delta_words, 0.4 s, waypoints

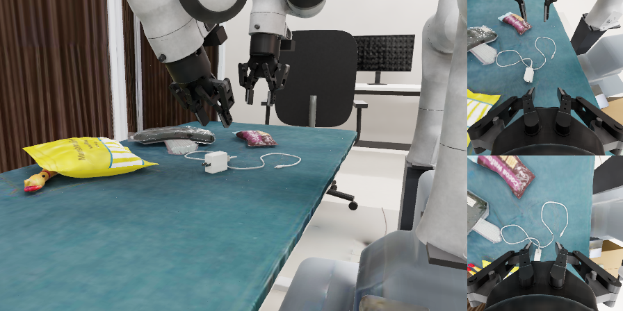R 67 81 951, -8 99 -9, 83 2 -55, 50. L -39 103 747, 35 84 42, 81 -4 -59, 50. Camera 244, 0 23 97, 100 0 0

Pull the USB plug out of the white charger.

R left 85 down 77 near 67 tipnear 3 cw 5 tipleft 1 close 1 L left 42 down 80 away 70 tipaway 15 cw 7 tipright 9 open 1
